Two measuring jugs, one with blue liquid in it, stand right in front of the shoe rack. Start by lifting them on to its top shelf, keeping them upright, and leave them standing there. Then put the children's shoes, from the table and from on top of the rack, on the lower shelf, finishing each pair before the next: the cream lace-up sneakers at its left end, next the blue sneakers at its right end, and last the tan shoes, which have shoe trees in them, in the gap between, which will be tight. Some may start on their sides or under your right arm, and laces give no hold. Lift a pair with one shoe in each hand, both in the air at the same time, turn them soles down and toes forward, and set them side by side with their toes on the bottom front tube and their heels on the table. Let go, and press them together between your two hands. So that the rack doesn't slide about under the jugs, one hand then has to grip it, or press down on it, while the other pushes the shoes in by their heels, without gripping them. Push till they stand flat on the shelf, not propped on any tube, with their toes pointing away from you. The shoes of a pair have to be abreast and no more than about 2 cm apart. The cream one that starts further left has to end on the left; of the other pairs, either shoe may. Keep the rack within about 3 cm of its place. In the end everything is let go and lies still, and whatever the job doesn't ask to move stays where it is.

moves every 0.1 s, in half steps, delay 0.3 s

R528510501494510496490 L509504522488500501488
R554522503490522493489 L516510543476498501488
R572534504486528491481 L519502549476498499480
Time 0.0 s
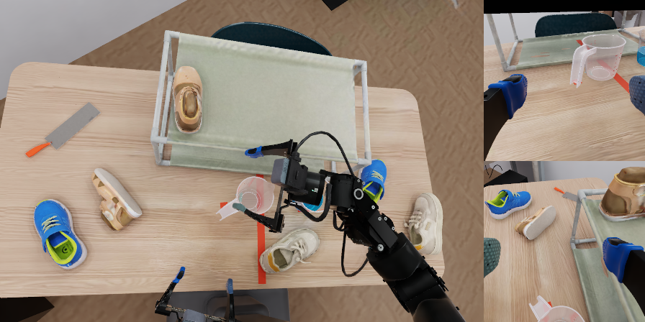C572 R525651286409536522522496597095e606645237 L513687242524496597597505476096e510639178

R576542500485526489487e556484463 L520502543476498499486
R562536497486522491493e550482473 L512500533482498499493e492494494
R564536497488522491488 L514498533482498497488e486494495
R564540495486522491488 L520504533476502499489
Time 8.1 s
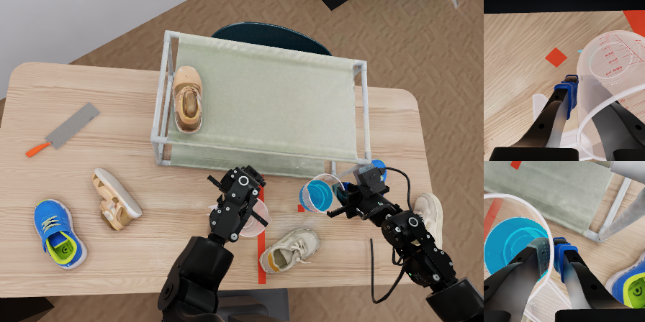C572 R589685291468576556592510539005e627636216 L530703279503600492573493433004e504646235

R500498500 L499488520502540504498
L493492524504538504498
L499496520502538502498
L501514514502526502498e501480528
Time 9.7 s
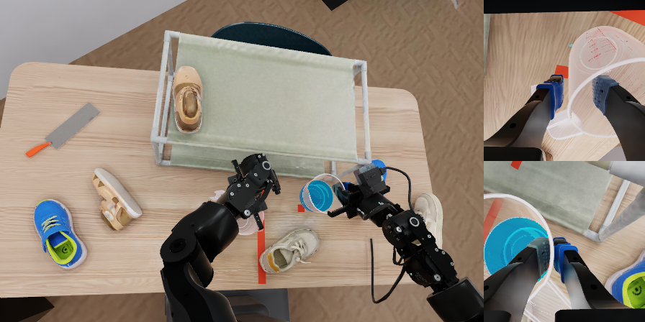C572 R589684291468576556592510539005e627636216 L533699282494599488535491407029e500636248

L484480505517470487500
L484492501515468487500
R500498500 L488500493513468485500
L490504491515466485505
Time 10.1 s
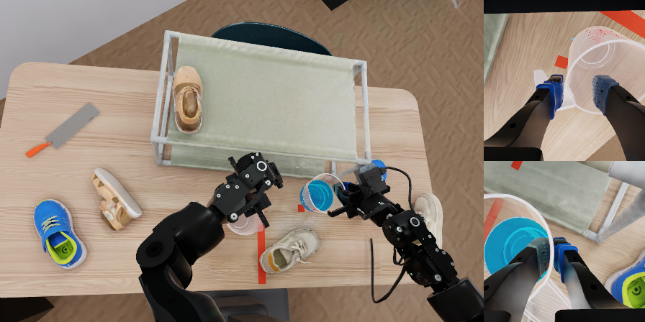C572 R588684291468576556592510539005e627636216 L533691283505600498551496414029e492634246

L486506491515466485505
R500498500 L485506485513468485500
L483504481513466487500
R500496500 L481504475513466487500
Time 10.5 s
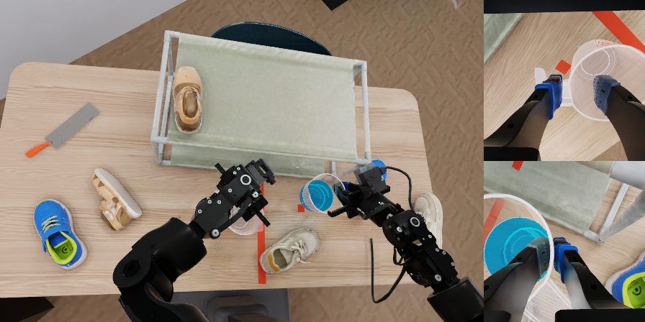C572 R588684291468576556592510539005e627636216 L532691283515598510567497426032e486634240

L482504471513466487500
R500496502 L476504467513468489500
L478502465511472489500
L482504469504480492500
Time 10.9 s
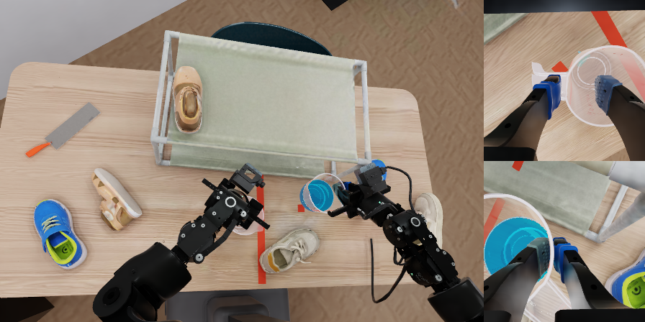C572 R588683291468576556592510539005e627636216 L530690281522594525583495445033e481635230

R500496500 L485504473502484496500
R500496500 L489500479504488496500
R500496500 L489500481504490496500
R498498500 L489500483502488496500
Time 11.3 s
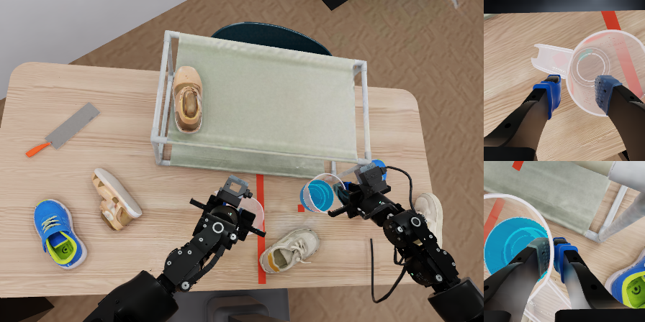C572 R588683291468576556592510539005e628636216 L527690277523590536592492460033e476635221

L489500483502488496500
R498498500 L491500483502490496500
L493502486502494498500
L497500490
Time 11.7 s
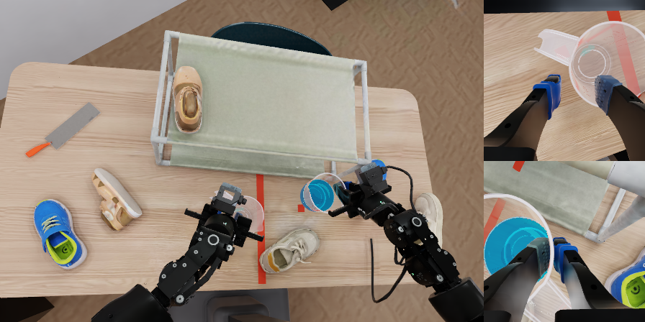C572 R588683291468576556592510538005e628635216 L525689274523588541595490469033e475634216

L498500496
hold
hold
hold
